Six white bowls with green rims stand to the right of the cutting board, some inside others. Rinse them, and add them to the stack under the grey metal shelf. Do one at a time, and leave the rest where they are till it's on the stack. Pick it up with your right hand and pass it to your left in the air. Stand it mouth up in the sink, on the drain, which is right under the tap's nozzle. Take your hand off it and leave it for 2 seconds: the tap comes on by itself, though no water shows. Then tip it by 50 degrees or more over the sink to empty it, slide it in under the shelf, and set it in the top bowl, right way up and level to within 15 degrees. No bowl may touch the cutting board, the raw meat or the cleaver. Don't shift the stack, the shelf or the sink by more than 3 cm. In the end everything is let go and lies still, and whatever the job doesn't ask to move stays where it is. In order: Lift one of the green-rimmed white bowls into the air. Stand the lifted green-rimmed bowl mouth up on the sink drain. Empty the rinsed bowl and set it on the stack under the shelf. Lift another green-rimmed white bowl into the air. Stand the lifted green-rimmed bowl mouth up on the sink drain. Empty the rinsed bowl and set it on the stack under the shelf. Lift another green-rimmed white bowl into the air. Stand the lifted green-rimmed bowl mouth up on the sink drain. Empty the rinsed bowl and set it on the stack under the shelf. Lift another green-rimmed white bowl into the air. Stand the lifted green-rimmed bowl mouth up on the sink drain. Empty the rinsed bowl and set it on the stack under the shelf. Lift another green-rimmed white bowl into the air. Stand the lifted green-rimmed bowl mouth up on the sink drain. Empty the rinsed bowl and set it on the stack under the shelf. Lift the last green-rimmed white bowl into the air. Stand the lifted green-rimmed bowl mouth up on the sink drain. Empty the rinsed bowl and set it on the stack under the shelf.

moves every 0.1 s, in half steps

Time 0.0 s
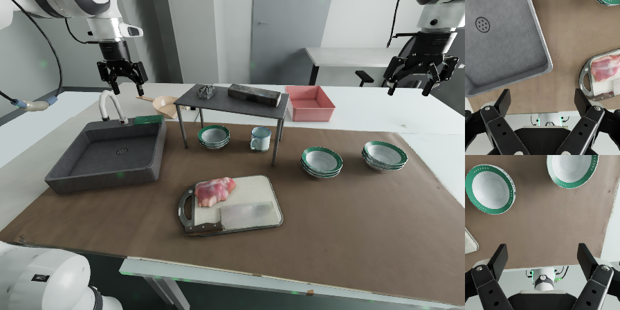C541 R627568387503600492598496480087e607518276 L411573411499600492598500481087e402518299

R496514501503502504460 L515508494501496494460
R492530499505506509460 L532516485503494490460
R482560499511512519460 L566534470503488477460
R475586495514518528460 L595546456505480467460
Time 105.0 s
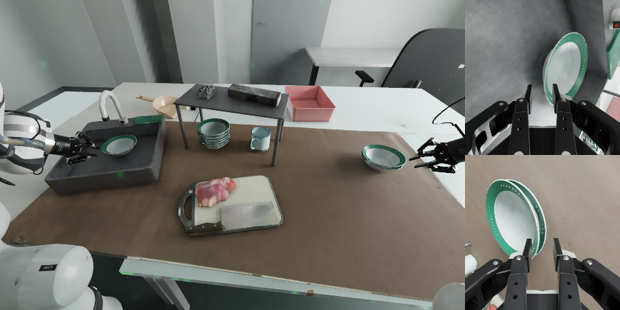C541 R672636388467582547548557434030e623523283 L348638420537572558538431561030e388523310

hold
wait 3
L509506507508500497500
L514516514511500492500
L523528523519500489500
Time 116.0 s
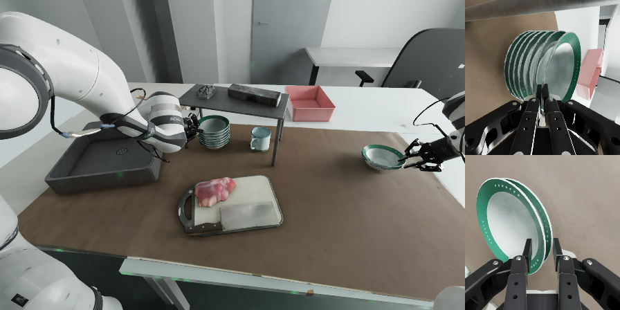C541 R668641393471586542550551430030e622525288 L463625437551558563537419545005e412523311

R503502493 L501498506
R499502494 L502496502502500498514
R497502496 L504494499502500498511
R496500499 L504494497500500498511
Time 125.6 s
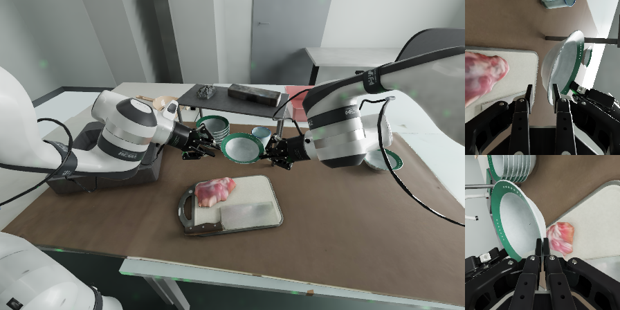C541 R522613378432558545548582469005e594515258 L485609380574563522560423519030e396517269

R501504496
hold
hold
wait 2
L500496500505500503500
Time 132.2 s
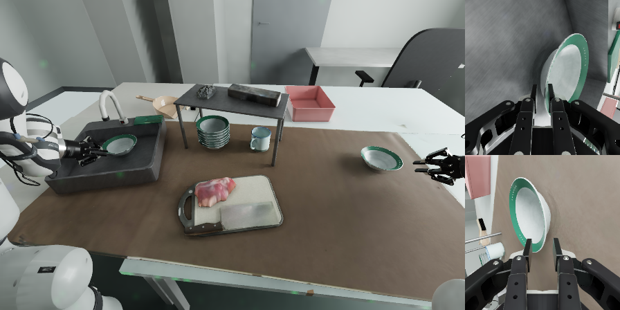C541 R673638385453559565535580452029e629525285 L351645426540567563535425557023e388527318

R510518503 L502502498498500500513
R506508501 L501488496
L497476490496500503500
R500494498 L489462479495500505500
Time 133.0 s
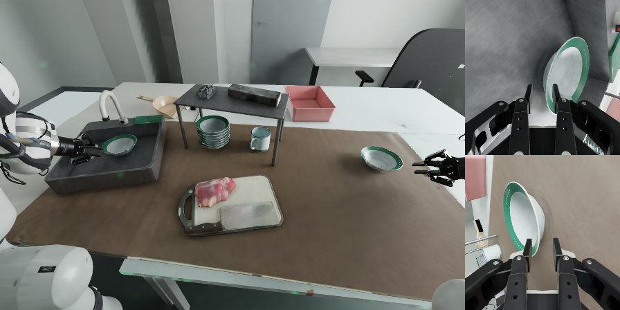C541 R674640386454560565535580451029e630527287 L348641424538571560539429559030e388525315

R497494494 L502470471
R497494494 L506482473
R497494494 L507488477
R497496494 L507488479
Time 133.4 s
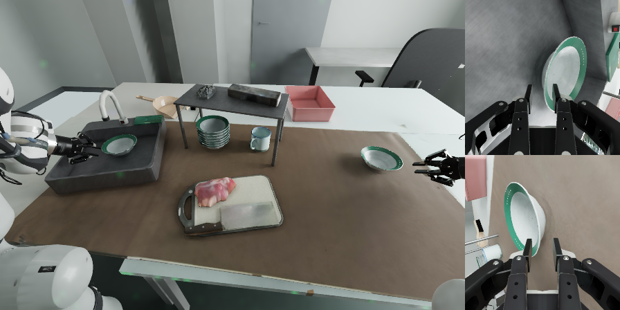C541 R674640386454560565535580451029e630527287 L347639422537571560538429560030e388524313

R495498495 L505486479
R495500495 L506486483
R493502495 L506486487
R495502495 L507492493
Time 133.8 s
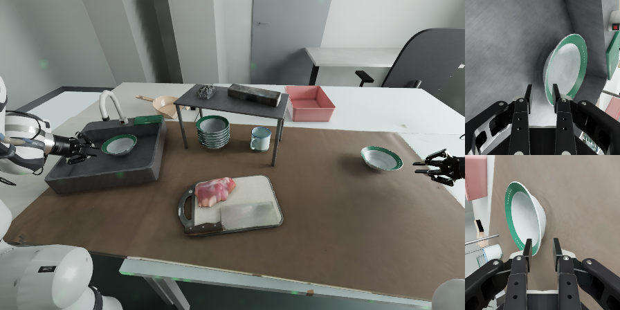C541 R674640386454560565535580451029e630526286 L347638420537572559538430561030e388523310

R497502496 L506498497
L504504501
L501506504
L499506504
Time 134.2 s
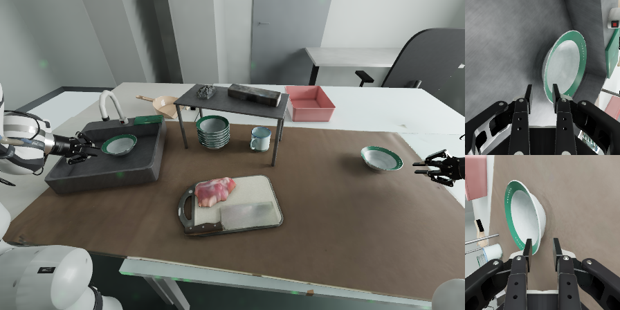C541 R674640385454560565535580451029e630526286 L349637420537572559538430561030e388522309

L497504505
L495504505
L495504505
L497504505
L497504505
L497504505
L497504505
L497504505
L497502505
L497500505
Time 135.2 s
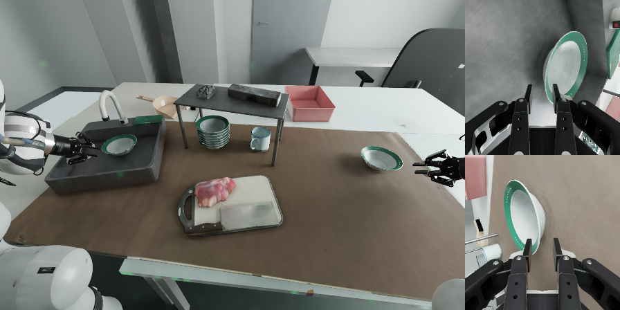C541 R674640385454560565535580451029e630526286 L348638420537572559538431561030e388523310

hold
hold
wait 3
L509508507506500497500
L516518514511500492500
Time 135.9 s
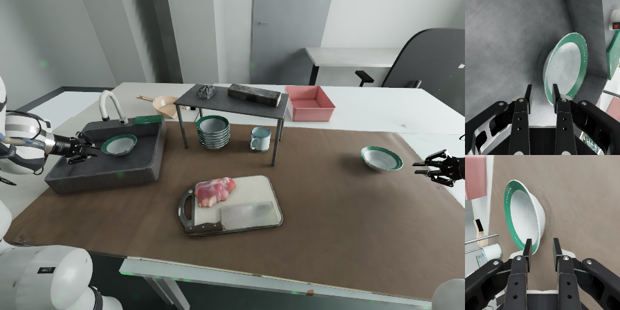C541 R674640385454560565535580451029e630526286 L348638420537572559538430561030e388523311

L524528525519500489500
L531538532524502486500
L527536531523502489500
L518528528521502489500
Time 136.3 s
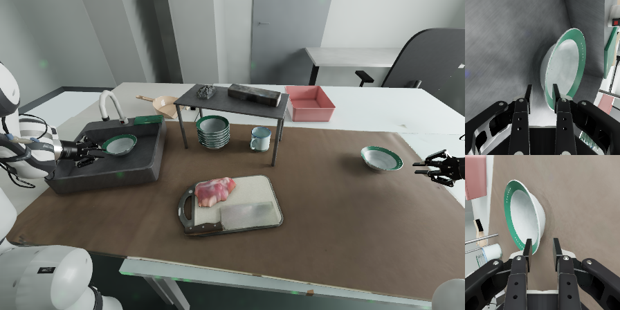C541 R674640385454560565535580451029e630526286 L352643423541564564533424555030e388525315

L507512521517500494500
L500498516514500496500
L497492510512500498500
L499488510510500499500
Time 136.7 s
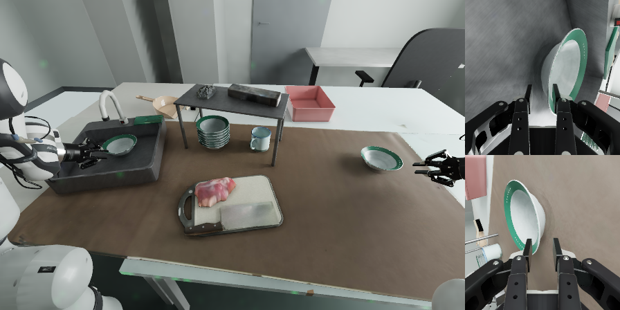C541 R674640385454560565535580451029e630526286 L353645425543562566532422553030e388527318

L499490508510500499500
L501490508510500499500
L501494504508500499500
hold
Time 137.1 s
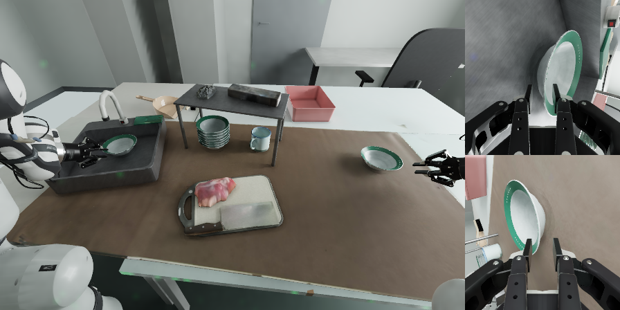C541 R674640385454560565535580451029e630526286 L353644426543560568531420551030e387527318

L502498500502500500470
L502500498500500500470
L504500497500500500472
L502500498500500500487
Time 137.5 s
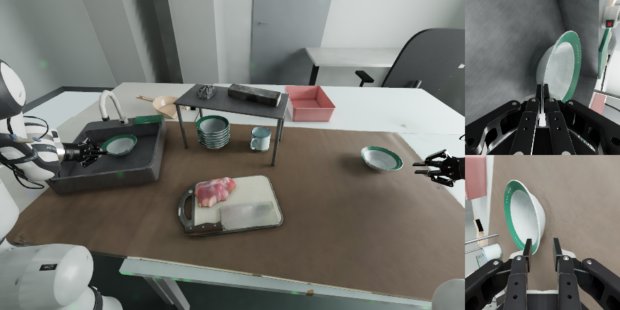C541 R674640385454560565535580451029e630526286 L353644426543559568531419550006e387527318

L502500498500500500495
L502500498500500500495
L501488492494502503495
L502476488491504505495
L501448476480510513495
L499422468471514520495
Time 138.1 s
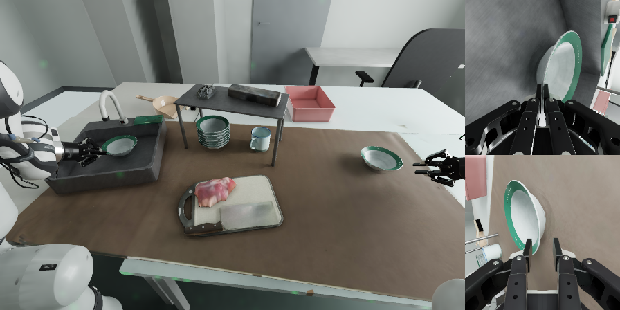C541 R674640385454560565536580451029e630526286 L353642424544563564536423552005e387526316

L497404464462516530495
L497398464461516536495
L493410467460516542495
L492426471460516546495
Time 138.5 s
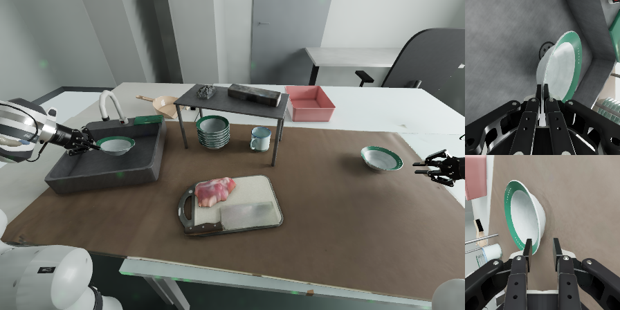C541 R674640385454560565536580451029e630526286 L353631418538582543554443561005e389521306

L488442473460514548495
L485448480461514550495
L485450482461516550495
L487446482460518548495
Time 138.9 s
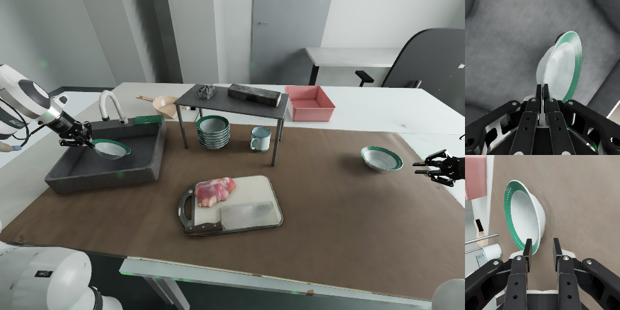C541 R674640385454560565536580451029e630526286 L352625414520596521572472564005e391519301

L487444482460518548495
L483442482461516550495
L484444484464514548495
L482446488468512545495
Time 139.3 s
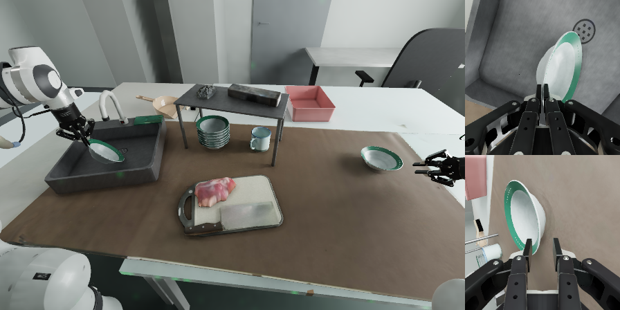C541 R674640385454560565536580451029e630526286 L352619409500600499582500557005e393519302

L481456495475508538495
L478464499480506531495
L479474505489502524495
L477482509495498519495
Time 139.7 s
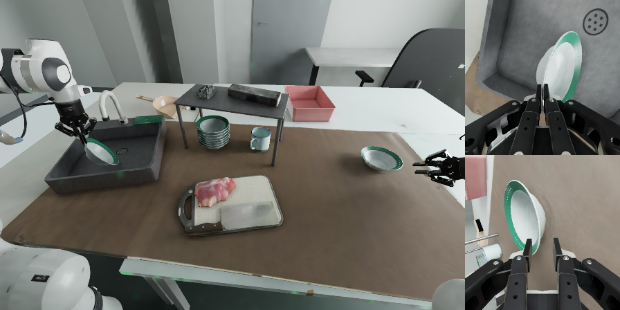C541 R674640385454560565536580451029e630526286 L352616407490599490584514552005e394520303

L479484511498496514495
L481484511498496514495
L488484512503496508495
L492484515506498501495
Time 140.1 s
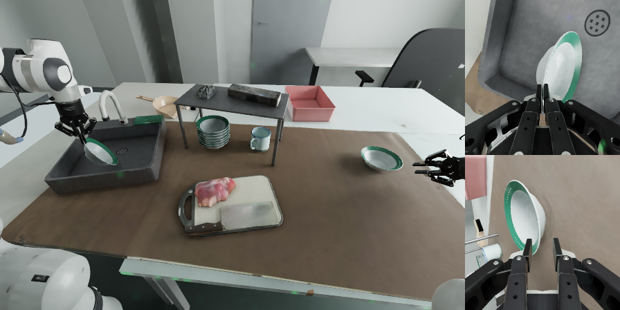C541 R674640385454560565536580451029e630526286 L351616408489599490584515552005e394520303

L508486517512502486495
L521488519518506473495
L533488522528510458495
L538488523535510449495
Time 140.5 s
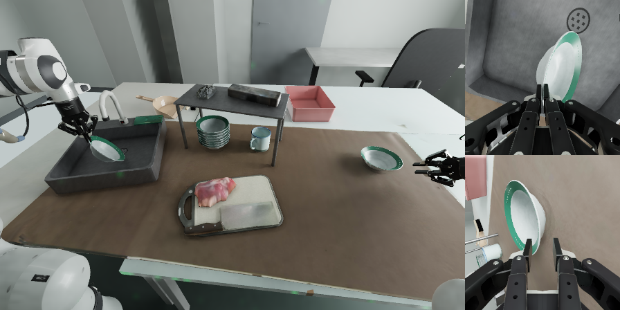C541 R674640385454560565536580451029e630526286 L356616411504600497587498550005e393520303

L541488518538512444495
L542488514538512442495
L548488509538512442495
L554488509538512442495
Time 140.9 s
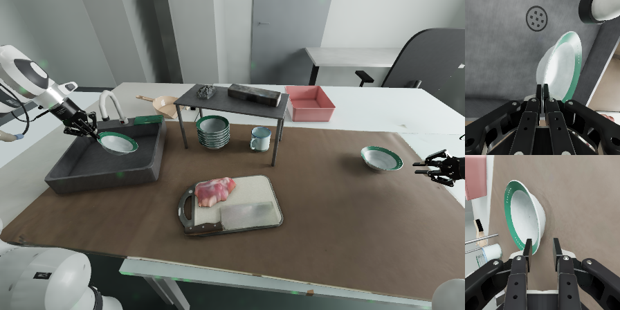C541 R674640385454560565536580451029e630526286 L364615414535593512584463541005e391520302

L564494499534512441495
L574500494532514439495
L595506488528512441495
L613512486526510442495
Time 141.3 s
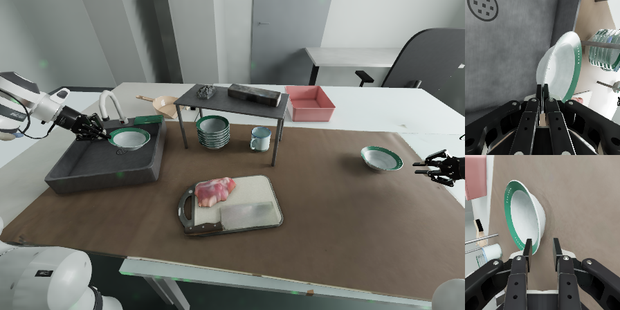C541 R674640385454560565536580451029e630526286 L377615413564574522569433526005e390520302

L637508483520498455495
L655498480516488467495
L671484480512478482495
L682470474509470493495
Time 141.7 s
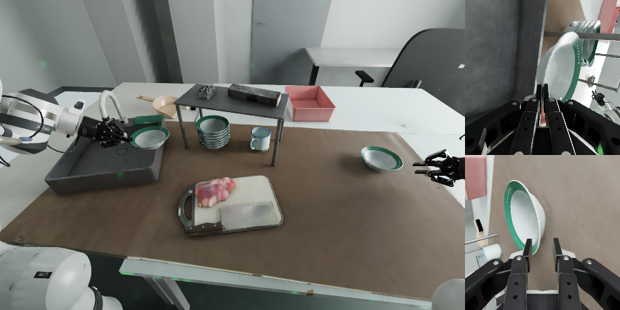C541 R674640385454560565536580451029e630526286 L400618413575560528556420523005e392519299

L685458466506464497495
L680454458504462497495
L660458457502464498495
L638466460502466500495
